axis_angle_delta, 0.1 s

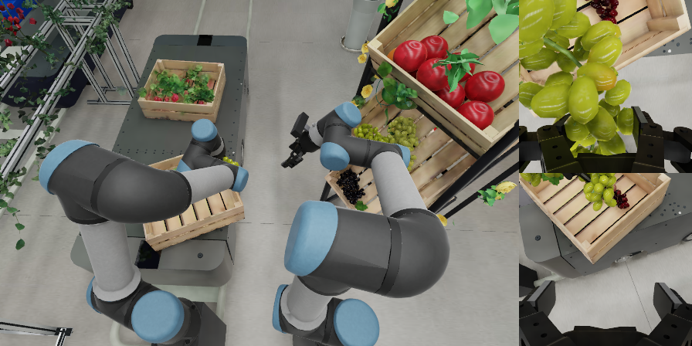R 528 -89 477, 9 53 -84, 94 -33 -10, 85. L 591 167 343, 26 -7 -96, 96 -4 26, 42. Camera -87 -17 1312, 54 3 -84, 4 -100 -1

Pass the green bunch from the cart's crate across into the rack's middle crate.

right position: 0.0 0.0 0.0
left position: -0.9 -6.7 3.2; rotation: 0.00 0.00 -1.00 8.1; gripper: 0.3
